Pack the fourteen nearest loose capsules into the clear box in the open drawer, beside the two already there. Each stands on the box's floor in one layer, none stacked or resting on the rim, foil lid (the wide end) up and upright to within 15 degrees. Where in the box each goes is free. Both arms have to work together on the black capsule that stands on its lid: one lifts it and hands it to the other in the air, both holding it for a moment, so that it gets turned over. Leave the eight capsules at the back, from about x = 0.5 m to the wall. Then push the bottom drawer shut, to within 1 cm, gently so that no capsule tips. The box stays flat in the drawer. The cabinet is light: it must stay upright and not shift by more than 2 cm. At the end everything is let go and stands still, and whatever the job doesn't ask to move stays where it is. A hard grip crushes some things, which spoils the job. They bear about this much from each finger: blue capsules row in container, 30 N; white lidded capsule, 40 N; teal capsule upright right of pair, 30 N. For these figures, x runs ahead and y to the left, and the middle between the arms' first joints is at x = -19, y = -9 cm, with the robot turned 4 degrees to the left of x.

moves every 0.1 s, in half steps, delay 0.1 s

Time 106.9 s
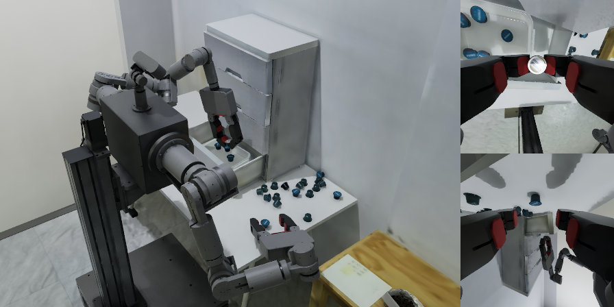C534 R539807586479535591402499478106e494773478 L500780688521597490569478431005e429714723

L452552616516482516500e489528505
L456558606516482516500
L460560597514482515500
L473564569510488510500
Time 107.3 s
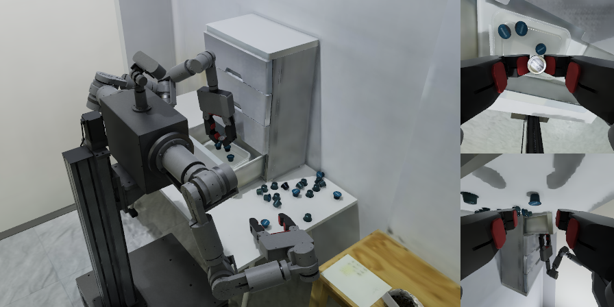C534 R539807586479535591402499478106e494773479 L491791710510599503579494439005e426719725

L485566546505492506500
L495550521e493536493
L500534507e498530489
L500516500
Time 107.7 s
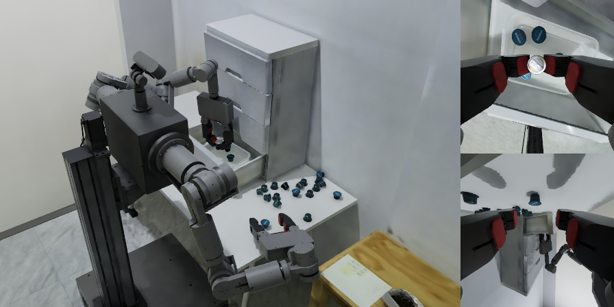C534 R539807586479535591402499478106e494773479 L488802718506600506582499442005e424723726

L501506498
hold
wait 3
R500504503 L499504502
R500508507 L499508502
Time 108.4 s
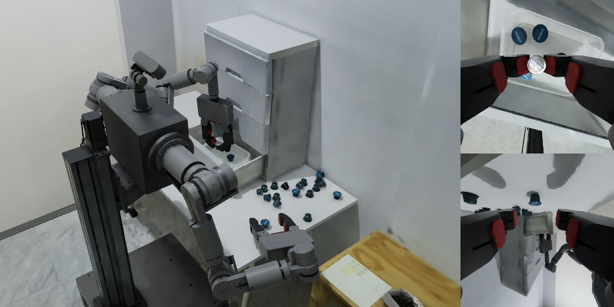C534 R539807586479535591402499478106e494774479 L488803717506600506582499442005e424725726

R501518513 L499518504
R502526518 L497528505499500502500
R499532522 L498534503
R498532523 L499534504
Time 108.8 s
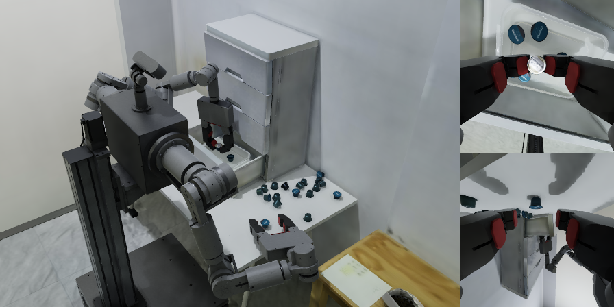C534 R539812590479535591402499478106e494775481 L488808717506600505581498442005e423728726

R498528520 L500530503
R497524518 L502526501
R496518512 L502518501
R499512509 L499512502
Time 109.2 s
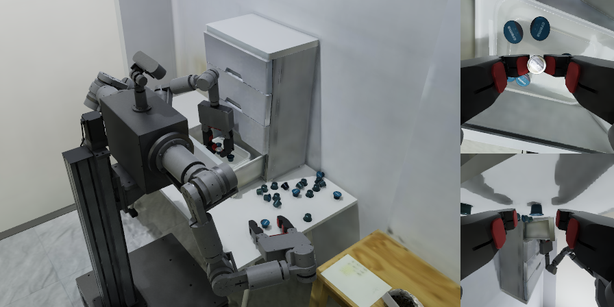C534 R538817593479535591402499478106e493776484 L488813717506600505581498442004e422730726

R499508504500502500495 L511504498502500497500
R500504503500502500495 L525500496507500493500
R499502502499500502489 L539498493513500485500
R499500502500500500489 L546498491517500480500e500542473
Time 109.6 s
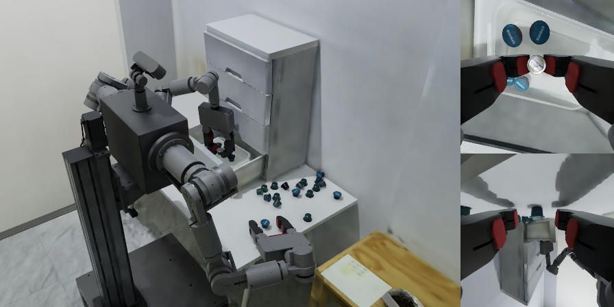C534 R539818594480535592402499479084e493776485 L492814718511599511581497442004e421733724

R500500503500500500489 L544498490516500482500e504542466
R499502502500500500489 L543498491513500485500
R498502503500500500489 L531500495510500490500
R498502506500500500489 L520500497506500495500
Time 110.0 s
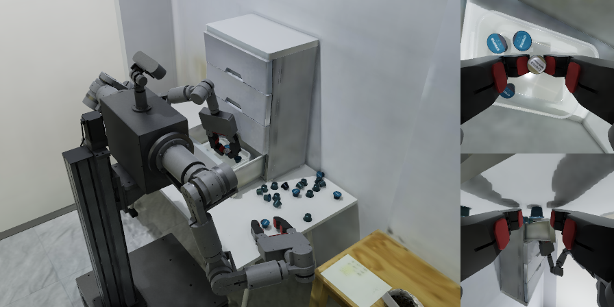C534 R539818595480535592402499479062e493776485 L500813717521596519581494441004e422738720

R500502507500500500489 L497500500499500502500e504516481
R500502507500500500489 L479500505494500505500e500516486
R500502503500500500489 L474500506494500508506
R498500499500500500489 L479496505494500508506
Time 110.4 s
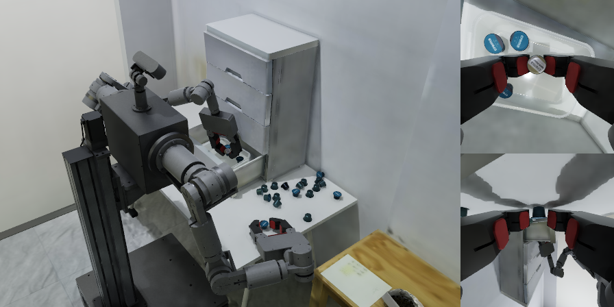C534 R538819596480535592402499479032e493776486 L499813716520596518581494441004e422740718

R500494497500500500489 L489496502497500505512
R502490494500500500492 L496498499500500500507
R503478485500500500496 L497500500500500500524
R505468476 L500500500500500500508
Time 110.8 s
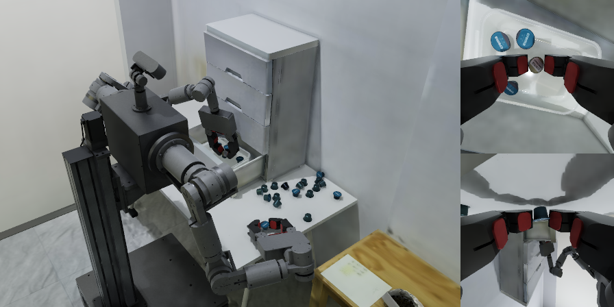C534 R539816595480534592402500479011e493776485 L497812717518597517580495441024e422740718

R506464475 L500498500500500500526
R506464475500500500505 L500498500500500500512
R503472482 L500496500500498500515e501506491
R503484490 L498494499500500500519e503506490
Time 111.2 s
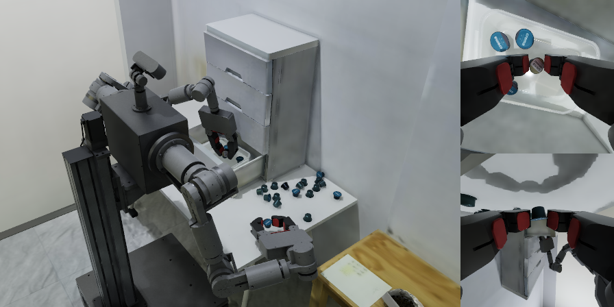C534 R540809590480534592402500479011e494775482 L497812717518597517581495442050e423739718

R501494496 L495482497500500500506
L493470495500500500513
L491452491
L490438490
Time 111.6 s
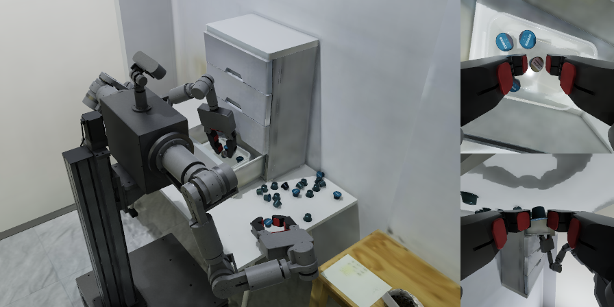C534 R540809590480534592402500479010e494774481 L495807716517597517581496441032e425737717

L486418488500500500523
L482406484
L484398481502514501517e522424518
L484396481503526502512e516410529
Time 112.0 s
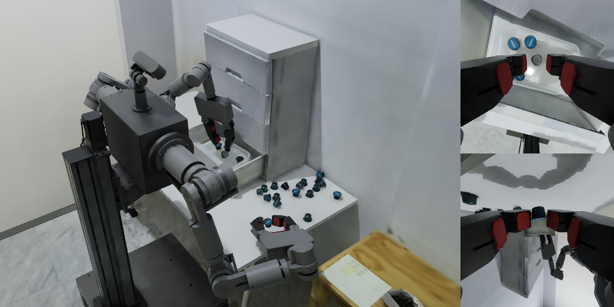C534 R540808590480534592402500479010e494774481 L493788712518597516579496439066e429728717

L481402479504534505527
L476414478504538505538
L479434481504536505523
L483452483504530505514e496444519
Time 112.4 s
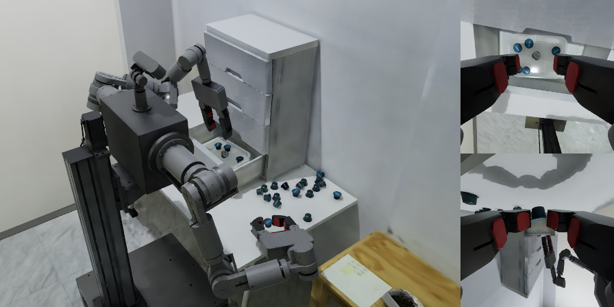C534 R540808590480534592402500479010e494774481 L489772709518597514564500423099e432715720

L490472490503516502505e491456523
L495486497500506500500
L498496499
hold
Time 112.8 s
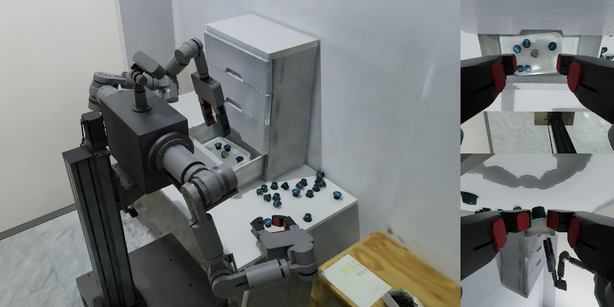C534 R540808590480534592402500479010e494774481 L487767707518597513555501416106e431708722

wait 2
R499490504498498499508 L506500487497502498500
R499480509496498499500 L514502473494502498500
R494462530486494492500 L532506442486506492500
R490444552479492488500 L546510415480508491500
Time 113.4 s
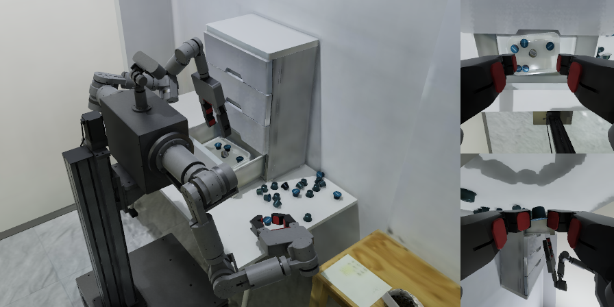C534 R539805592478540589403500477010e500773483 L490768702521598508554496416106e431709721

R487428574470486484500 L557512396474508489500e505522489
R485424587462482481500 L561512386470508486500e505532486
R488418592462480478500 L562508382470508486500
R490418593462480478500 L562504382473510486500
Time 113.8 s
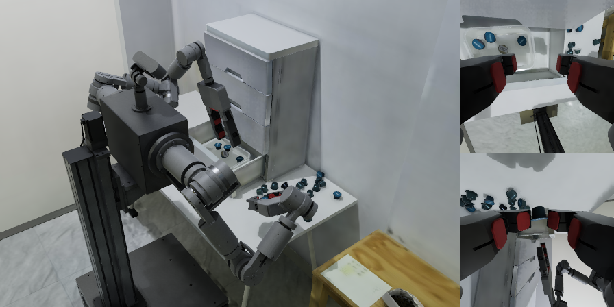C534 R536791607475559577406503467009e519767492 L501770682528595490548477415106e432714719

R490432591465482480500 L557490381475510487500
R486444588470484484500 L555480382475508490500
R483480569480488491500 L552474382476506488500
R485508556489492495500 L551472384476506488500
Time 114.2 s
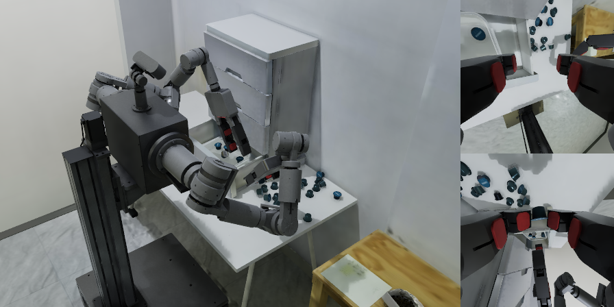C534 R533779625475578558411505455009e545748521 L513768657536589471539458418106e435719713

R488522534495496497500 L544488404481506492500e505504489
R491520520 L541504421487506494500e502500497
R497510508 L526512453492502497500
L515516479
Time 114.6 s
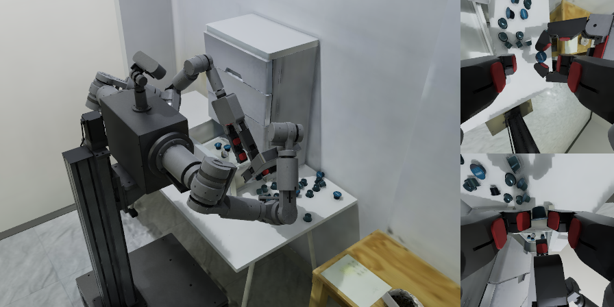C534 R531782631475581554412505453008e545745529 L523766638540582459533445423106e436721709

Re492506511 L507510490
Re494506513 L502504497e497494510
Le496492512
hold
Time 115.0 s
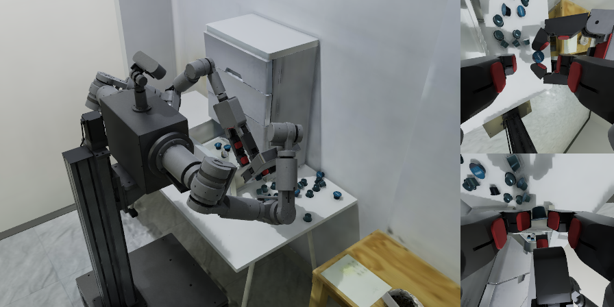C534 R531782632475580554412505452008e544745530 L523768636539582458533445423106e436722708

hold
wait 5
L505504496
L507510493
L518522486
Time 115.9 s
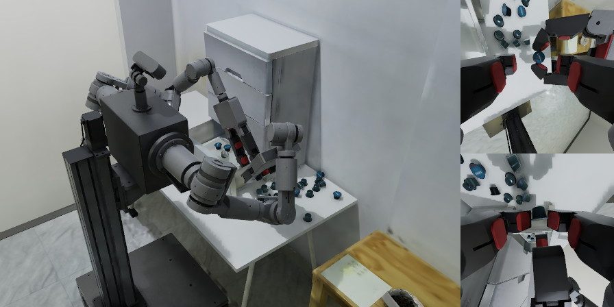C534 R531782632475580554412505452008e544745530 L524768636539582459534445423106e436722709

L527532480e503500495
L529538476500500500495e503500495
L526540477500500500495
L521534481501500498493
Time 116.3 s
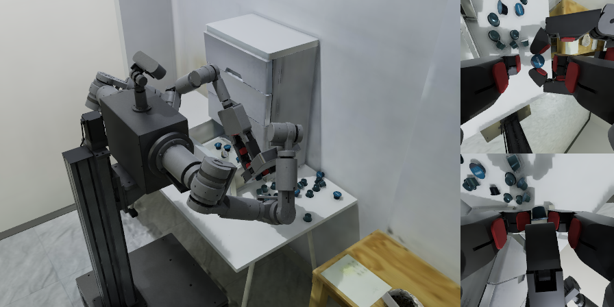C534 R531782632475580554412505452008e544745530 L530776633540582459534446423105e437722707

L517530483500502500493
L511520488500502500493
L505512493500500500493
L502508497500500500493
